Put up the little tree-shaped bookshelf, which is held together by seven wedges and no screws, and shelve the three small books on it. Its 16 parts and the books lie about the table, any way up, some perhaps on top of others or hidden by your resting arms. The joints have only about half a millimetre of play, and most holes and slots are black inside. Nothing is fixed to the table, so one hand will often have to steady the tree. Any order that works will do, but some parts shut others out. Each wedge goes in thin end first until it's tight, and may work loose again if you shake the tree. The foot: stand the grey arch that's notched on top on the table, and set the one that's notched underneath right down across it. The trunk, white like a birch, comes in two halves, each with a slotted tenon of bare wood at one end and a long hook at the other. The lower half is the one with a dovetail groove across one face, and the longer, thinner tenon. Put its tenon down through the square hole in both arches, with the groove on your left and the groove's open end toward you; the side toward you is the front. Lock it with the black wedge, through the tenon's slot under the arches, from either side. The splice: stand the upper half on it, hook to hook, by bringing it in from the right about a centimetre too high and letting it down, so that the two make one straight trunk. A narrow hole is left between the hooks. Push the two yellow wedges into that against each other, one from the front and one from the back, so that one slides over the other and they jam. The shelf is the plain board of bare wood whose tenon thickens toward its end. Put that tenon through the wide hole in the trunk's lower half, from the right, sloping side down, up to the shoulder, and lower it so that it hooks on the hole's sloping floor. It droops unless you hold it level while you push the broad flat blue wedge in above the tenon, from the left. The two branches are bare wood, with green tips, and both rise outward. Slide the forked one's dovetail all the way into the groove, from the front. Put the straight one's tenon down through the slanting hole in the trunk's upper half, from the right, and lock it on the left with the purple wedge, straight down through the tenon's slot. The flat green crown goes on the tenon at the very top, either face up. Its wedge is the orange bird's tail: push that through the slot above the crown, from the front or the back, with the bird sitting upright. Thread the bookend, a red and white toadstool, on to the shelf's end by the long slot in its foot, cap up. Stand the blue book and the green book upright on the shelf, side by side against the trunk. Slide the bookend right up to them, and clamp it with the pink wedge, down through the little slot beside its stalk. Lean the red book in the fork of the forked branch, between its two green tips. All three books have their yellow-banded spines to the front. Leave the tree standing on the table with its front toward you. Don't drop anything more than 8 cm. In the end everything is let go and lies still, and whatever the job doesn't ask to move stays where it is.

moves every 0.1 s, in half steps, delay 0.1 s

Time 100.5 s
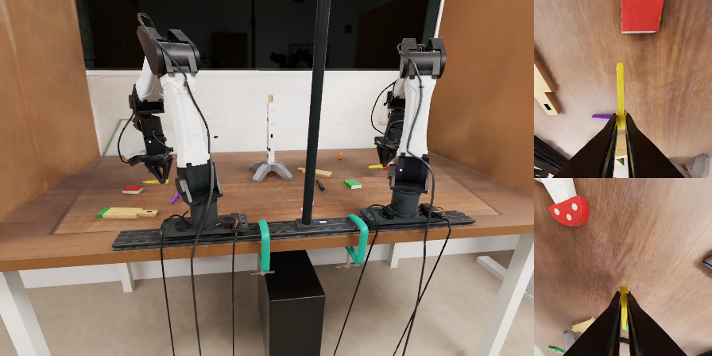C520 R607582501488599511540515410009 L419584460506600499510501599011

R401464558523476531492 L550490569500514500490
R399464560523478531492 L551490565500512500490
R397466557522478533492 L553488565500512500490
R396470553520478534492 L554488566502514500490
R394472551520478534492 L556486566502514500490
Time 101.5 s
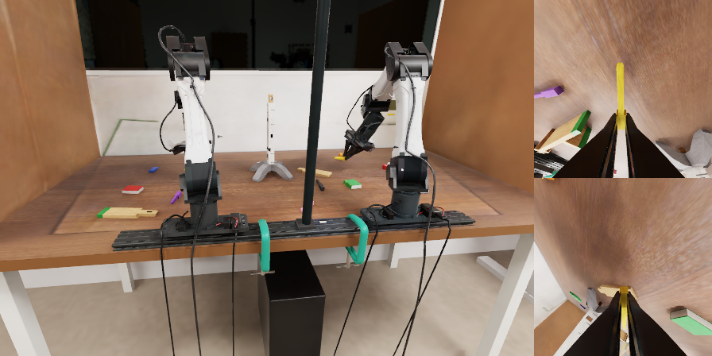C520 R572579516452585522551548429009 L445583485506600495535503594011

R394466544517478536492 L540536536502508500490
R401464540515480536492 L530548524500506500490
R401460540514478535492 L518534514
R398458541515478536492 L512518502
R398456543517478536492 L506506499
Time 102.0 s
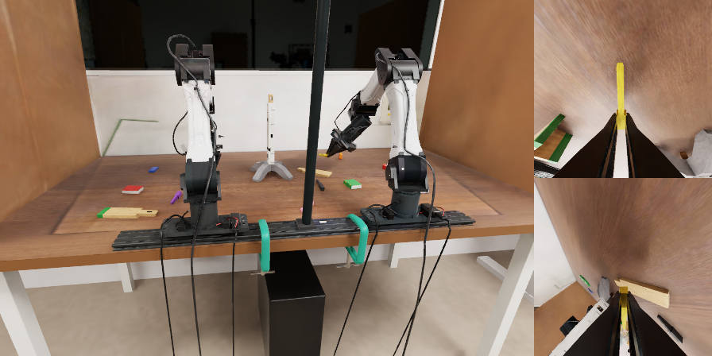C520 R557578524436574523550562440009 L450589490506600495539502592011

R395454539515476536492 L506504501
R395452537515476538492 L506504501
R399452535515476536492 L506504501
R400450531514476535492 L504504501
R398448531515474538492 L502504500
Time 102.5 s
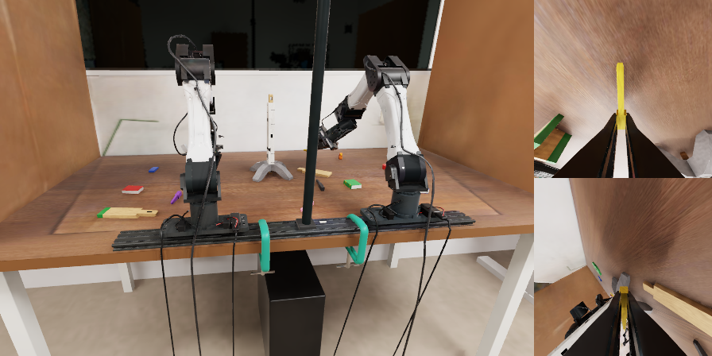C520 R542576531423561521546575452009 L451589490506600495539502592011

R405450528514474535492
R404448524514474535492
R402446524515472538492
R411448519514474535492
R409446515512472535492
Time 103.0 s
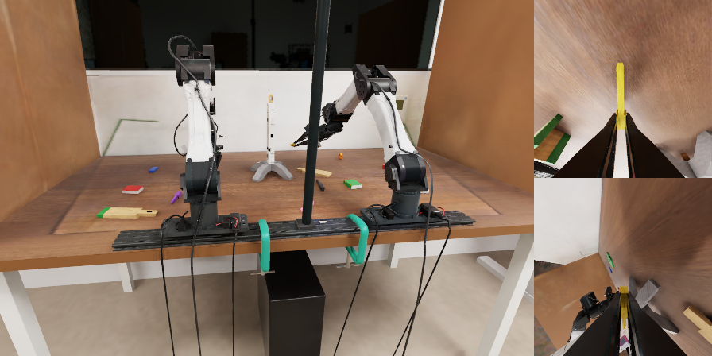C520 R526572539412544517537587466009 L451590490506600494540503592011

R408444515511470537492
R419448509510472533492
R418446502510468534492
R416442502512468535492
R431448497508472530492
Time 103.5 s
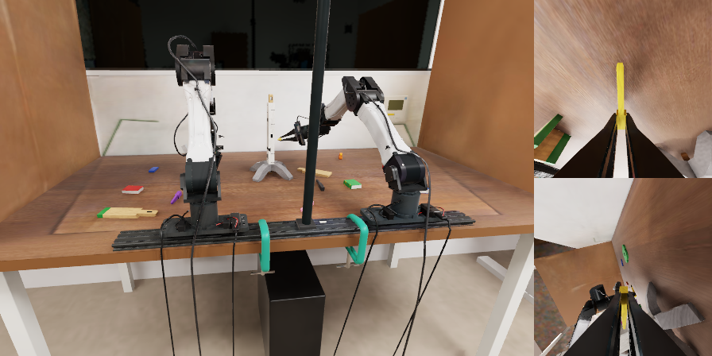C520 R512566545404526509524595481009 L451590490506600494540503592011

R438450482504470529492
R443450481507470528492
R449454480505470525492
R462464466499474518492
R474472456495478513492
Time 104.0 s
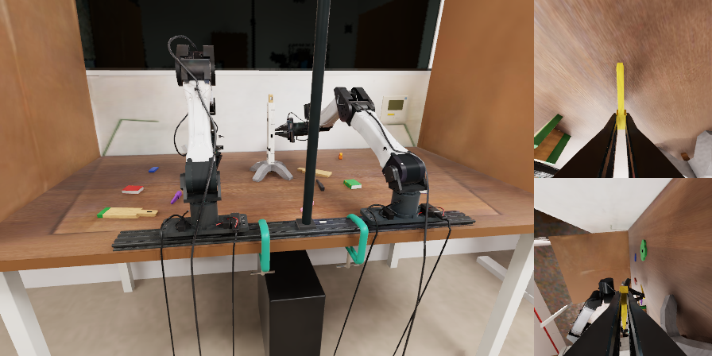C520 R503560547400508499508600495009 L451590490506600494540503592011

R483476454494480509492
R486484455491482506492
R486472457497484507492
R486466458500484508492
R486464458499484506492
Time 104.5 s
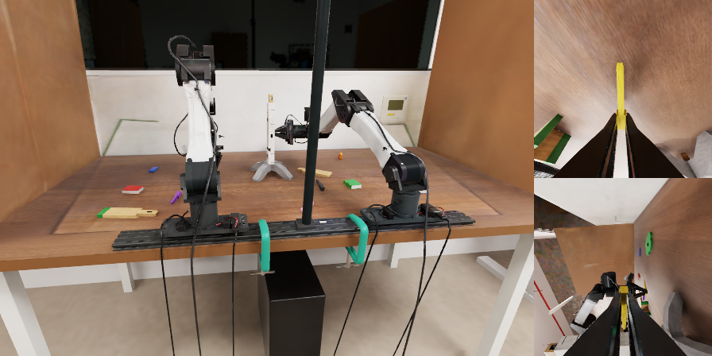C520 R502560543400502494502600496009 L451590490506600494540503592011

R487458461499486506492
R486458467499488504492
R487454473500488502492
R486450477504488503492
R486450479506490503492
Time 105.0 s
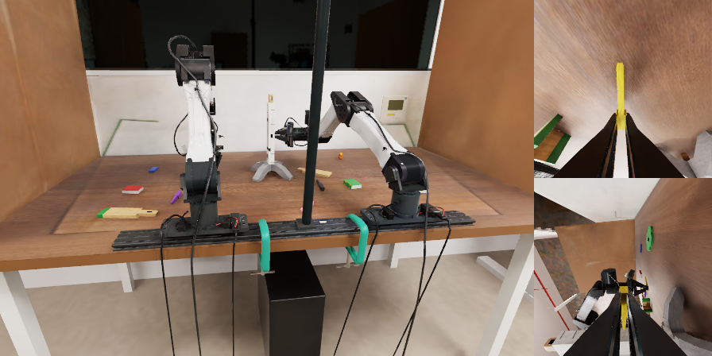C520 R502562540400500492501600492009 L451590490506600494540503592011

R486448479507490503492
R485448481507490503492
R487454483508492502492
R494466489506494501492
R499482496506498501492
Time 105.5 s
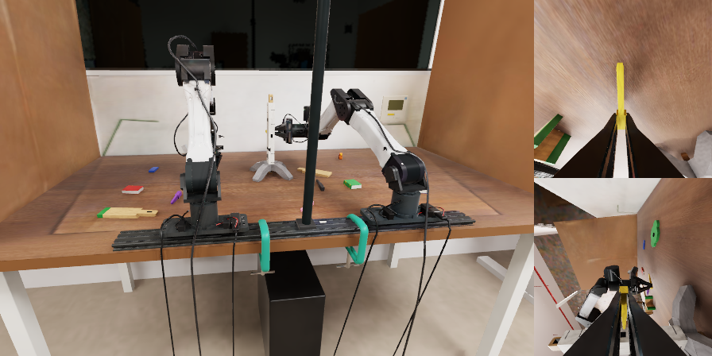C520 R500557538401500488500600493009 L451590490506600494540503592011

hold
R502506502
R502506502
R502506502
R502504502
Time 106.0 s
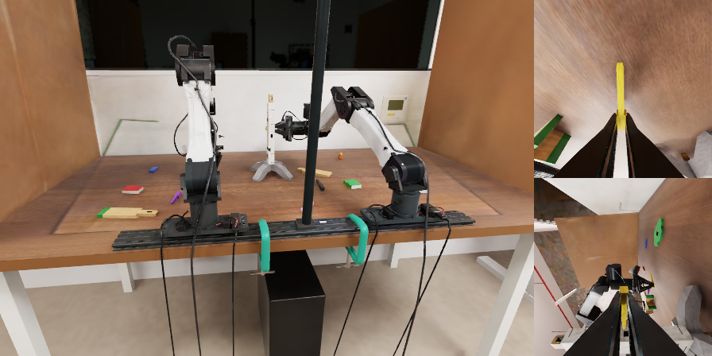C520 R500555537401499487500600495009 L451590490506600494540503592011

R502504502
R502504502
R502504502
R502504502
R502504502
R502504502
R502504502
R502504502
R502504502
R500504502
R502504502
L498508500
L496516499
L494520497
L496516491
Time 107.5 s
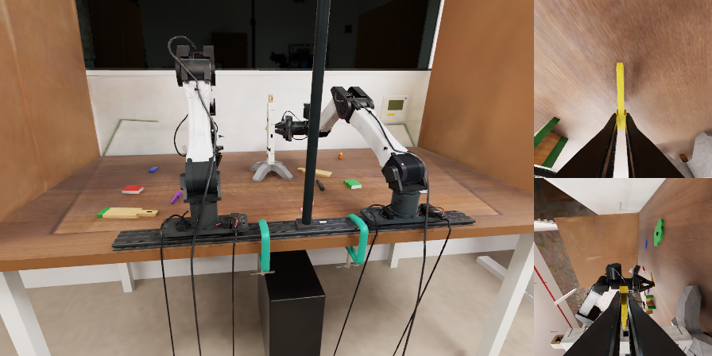C520 R500555537401499487500600496009 L451591491506600496539502592011

L496516491
L495516493
L495516493
L496516491
L495516493
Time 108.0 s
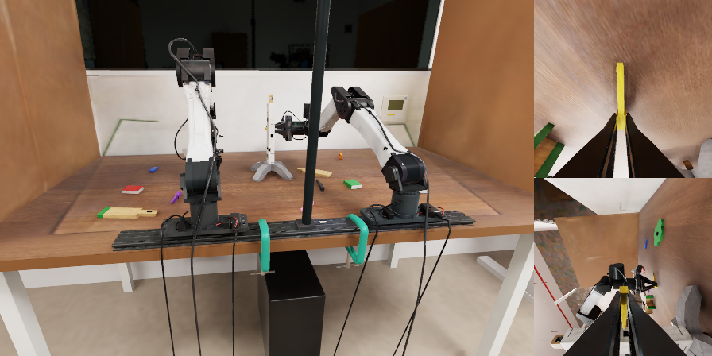C520 R500555537401499487500600496009 L451594491506600495539502592011

L495512493
L496508491
L495504493
L495504493
L495504493
L495504493
L497504493
L499504494
L499504494
L499504494
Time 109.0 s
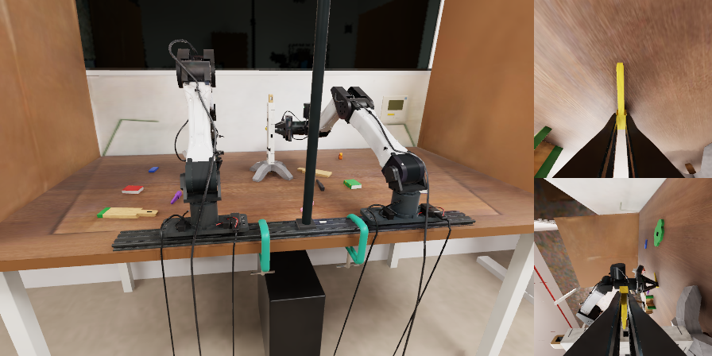C520 R500555537401499487500600496009 L451595491506600495539502592011

L499504494
L499504494
L499504494
L504480511504502501490
L509454528511504504490
L507456528511504504538
L504456531513502505538
L501460527511502504524
L499460524511502504500
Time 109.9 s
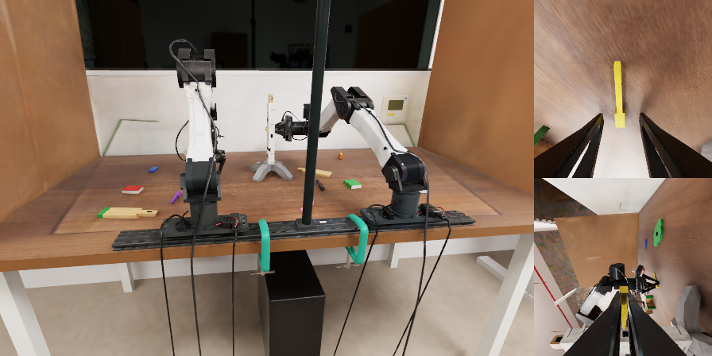C520 R500555537401499487500600496009 L452594491506600496540501591047

L499460524511502504500
L499460524511502504500
L488442518509500504500
L478432508506496503500
L457424500508496510494
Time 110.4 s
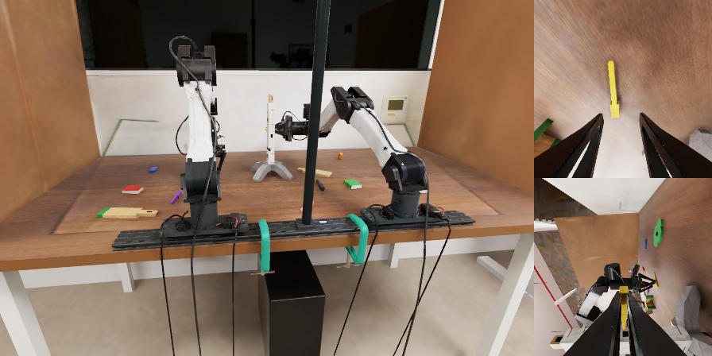C520 R500555537401499487500600496009 L452588493505600499541499591047

L442422495511496516494
L426440482513496529500
L420460470513496539500
L442480462510498545500
L461494462507500546500
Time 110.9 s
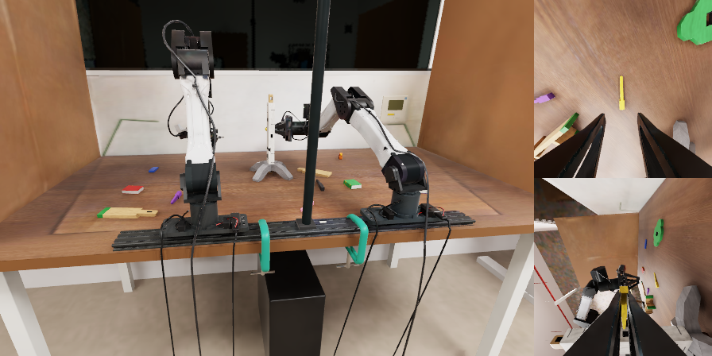C520 R500555537401499487500600496009 L443574492492599509539495592042

L474502464507498548500
L486506465507496548500
L497512465509492549500
L503516466509488549500
L517522467509488549500
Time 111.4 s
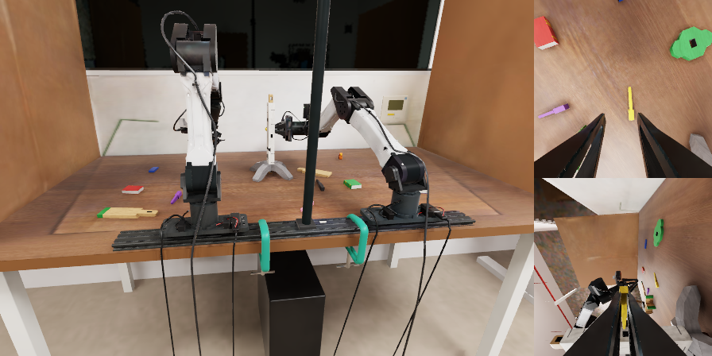C520 R500555537401499487500600496009 L442573488465591520543497590042

L524524470510486551500
L538524475514484552500
L545522478518484552500
L544528484517484548500
L534534484514484543500
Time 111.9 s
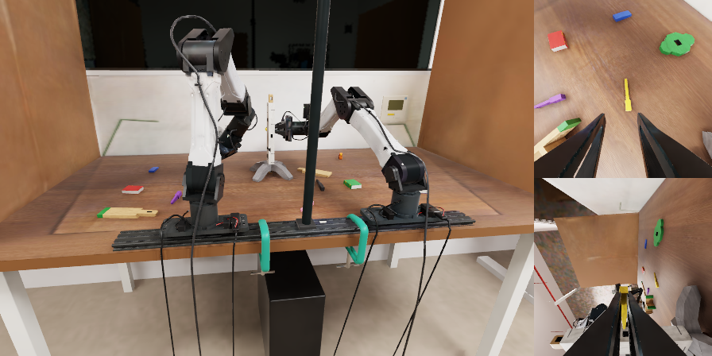C520 R500555537401499487500600496009 L454575486441576528544501590042

L523530488513484537500
L518520493514486531500
L503516507514488523500
L489518512513490517500
L482520511509492514500
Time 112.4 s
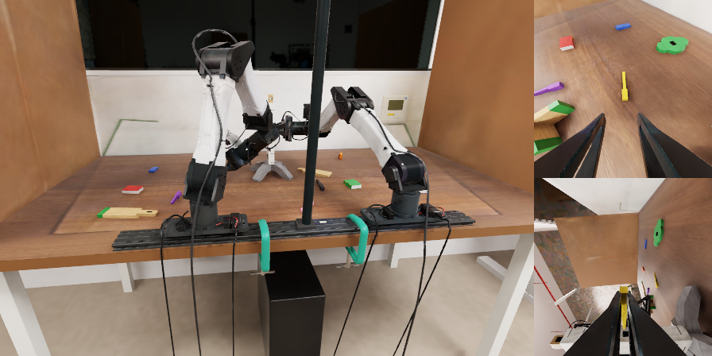C520 R500555537401499487500600496009 L461580485427562529540503592042

L482522509506494513500
L480524506504494513500
L480526506502494513500
L480526506502494513500
L482522507502496511500
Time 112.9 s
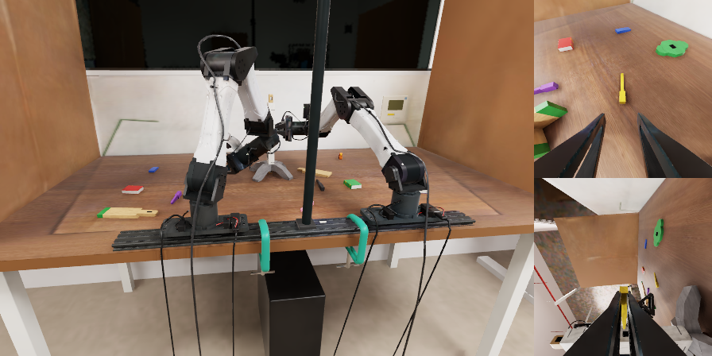C520 R500555537401499487500600496009 L460583487424558530538502592042

L483516503500496508500
L484512499500496508500
L482512499498496508500
L482512497498496508500
L484512497498496508500
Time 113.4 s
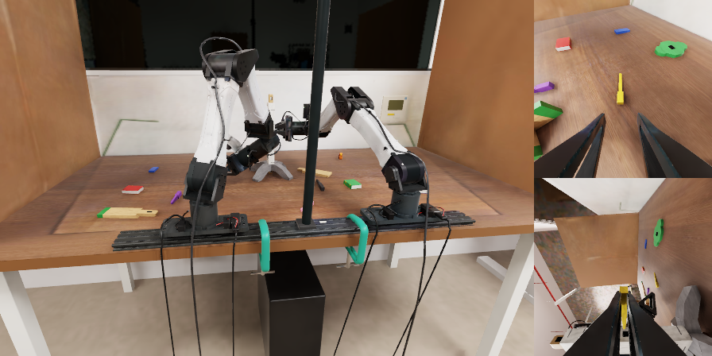C520 R500555537401499487500600496009 L460584488424557531538501592042

L486510497497496506500
L492506498
L496502499
hold
hold
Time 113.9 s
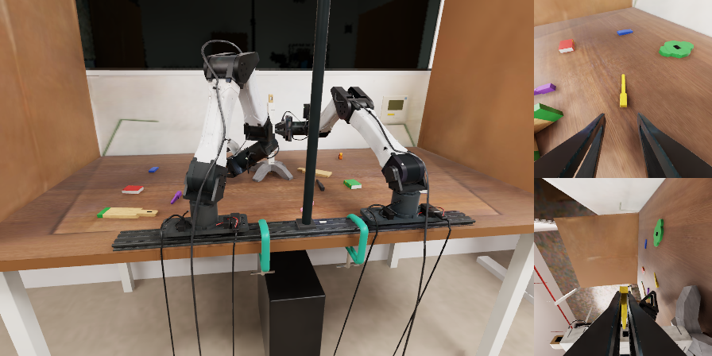C520 R500555537401499487500600496009 L458585488422555529537503593042

hold
hold
hold
hold
L484512507
L471520513500502498500
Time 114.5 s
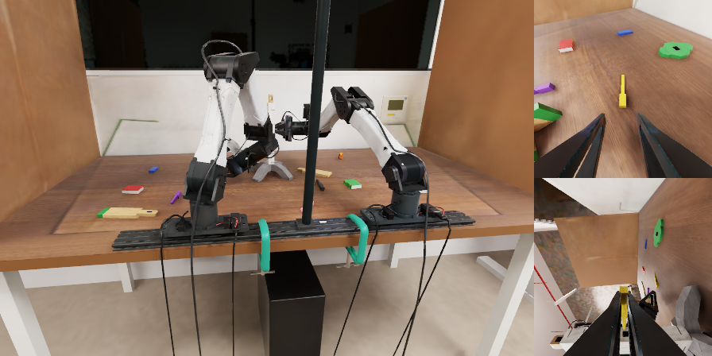C520 R500555537401499487500600496009 L458585488422555529536502593042

L466522508
L467528494485506503500
L475528491485506503500
L478530490485506503500
L484526487485506501500
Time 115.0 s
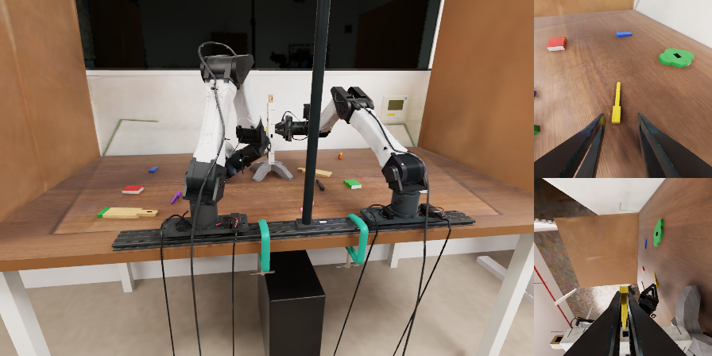C520 R500555537401499487500600496009 L452587493422554531534496594042

L486524487485506501500
L488524489488506500500
L486526489488506500500
L489524486486506499500
L491524486486506499500
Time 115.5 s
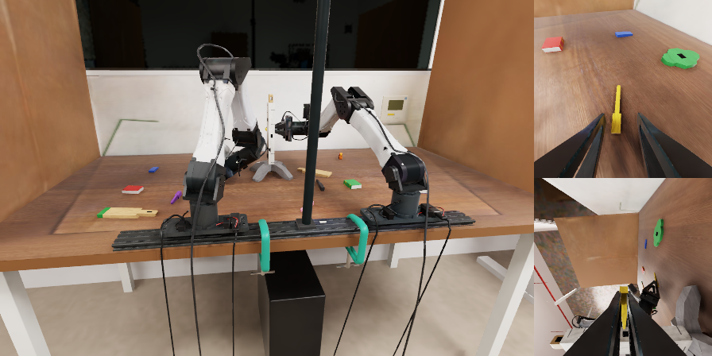C520 R500555537401499487500600496009 L449589494421553531535497594042

L494524489488506498500
L496522487488504498500
L499520485488504498500
L501518486490504498500
L501516486490504498500
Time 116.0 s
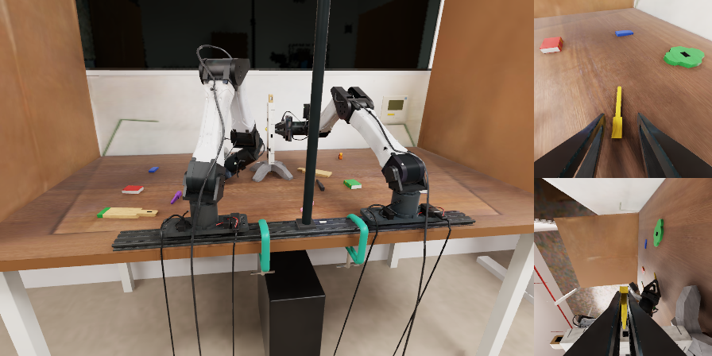C520 R500555537401499487500600496009 L448590494421554530535499594042

L501516486490504498500
L501514486490504498500
L500514488492504498500
L502508492494504499500
L501504496
